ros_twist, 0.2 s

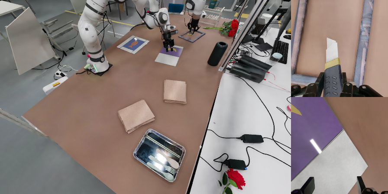R 484 -64 71, 46 -33 -82, 72 -40 56, 74. L 565 371 85, -3 25 -97, 99 -11 -6, 32. Camera 819 -1102 767, -30 51 -80, 87 50 -1

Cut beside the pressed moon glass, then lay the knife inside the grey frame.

right_twist: {linear: {x: 0.102, y: -0.036, z: -0.013}, angular: {x: 0.02, y: 0.99, z: 0.45}}
right_gripper: {position: 0.088}
left_twist: {linear: {x: 0.019, y: 0.263, z: -0.033}, angular: {x: 0.65, y: -0.23, z: -0.54}}
left_gripper: {position: 0.000}
